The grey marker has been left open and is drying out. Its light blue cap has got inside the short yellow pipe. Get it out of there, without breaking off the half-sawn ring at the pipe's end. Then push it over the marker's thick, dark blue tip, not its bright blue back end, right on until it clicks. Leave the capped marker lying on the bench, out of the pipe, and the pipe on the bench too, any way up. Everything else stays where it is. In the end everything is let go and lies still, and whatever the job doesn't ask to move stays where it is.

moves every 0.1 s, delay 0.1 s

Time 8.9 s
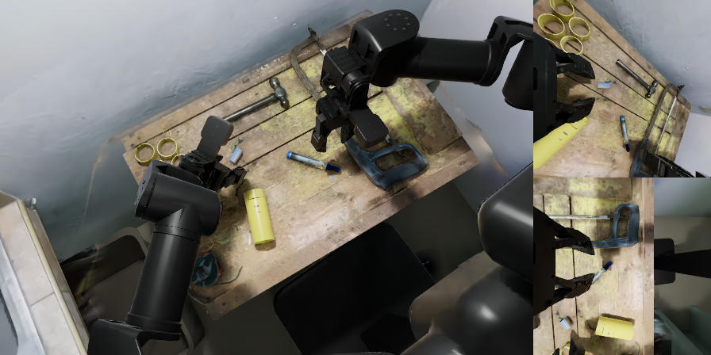C575 R538719326506598481414496450046e616648336 L477725318524588542587500451046e465641214

R488504497510471506500 L496501503
R487504495509471508500
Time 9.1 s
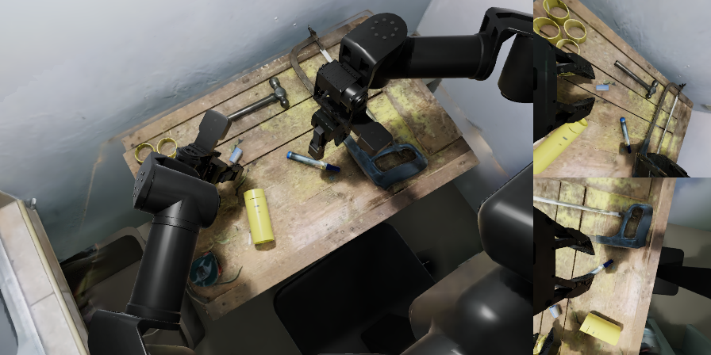C575 R535720325504600491430496429046e611645338 L476725320524588540586499449046e465641216

R487505492508471508500
R489504493507474507500
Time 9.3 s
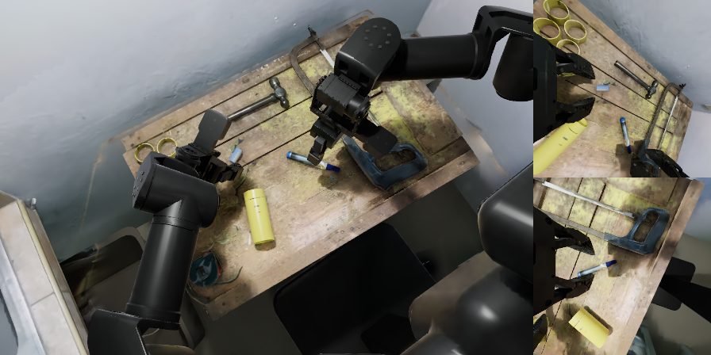C575 R534721324500600496442497418046e609644337 L476725320524588540586499449046e465641216

R488503492506476507500
R491502494504483505500
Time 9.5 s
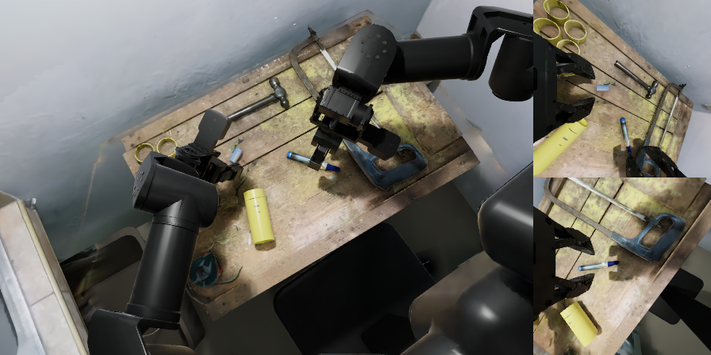C575 R531723323494600501462499407046e607643337 L476725320524588540586500449046e465641216

R495500495502489503500
R497499498501495502500
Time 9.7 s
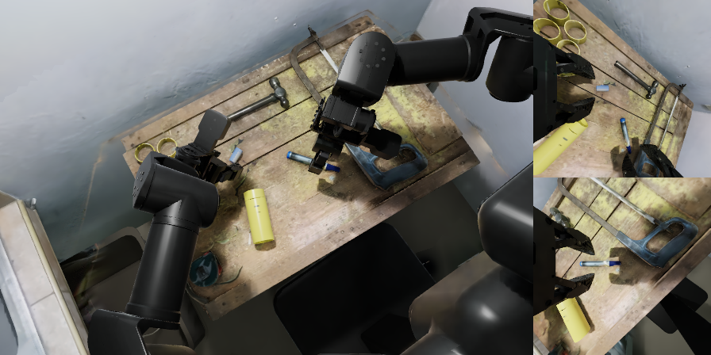C575 R530723322493600502468500405046e606643337 L476725320524588540586500449046e465641216

R498499499
hold
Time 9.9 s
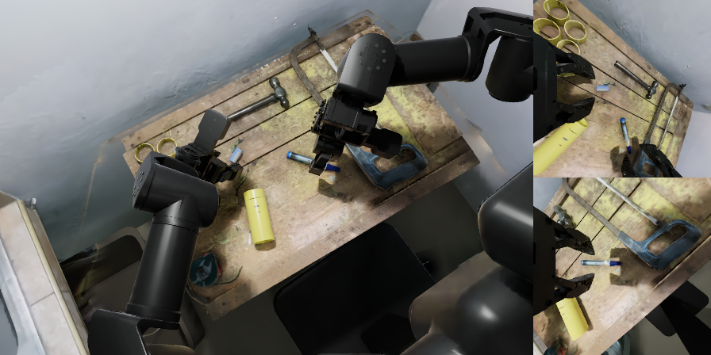C575 R530723322491600503471500404046e606643337 L476725320524588540586500449046e465641216

hold
hold
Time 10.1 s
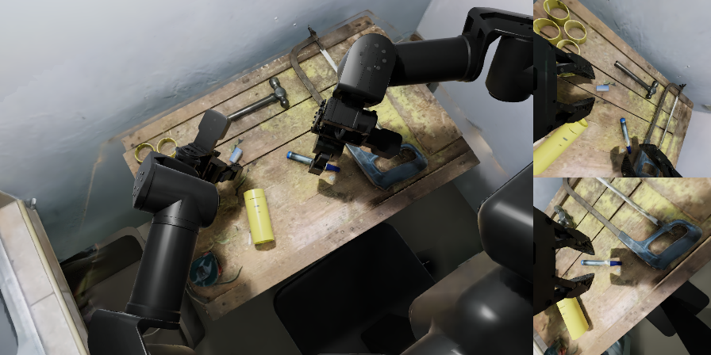C575 R530723321491600503471500404046e606643337 L476725320524588540586500449046e465641217

R498507501 L501503501
R497515503500501500500 L502506503
R498519502 L505514507
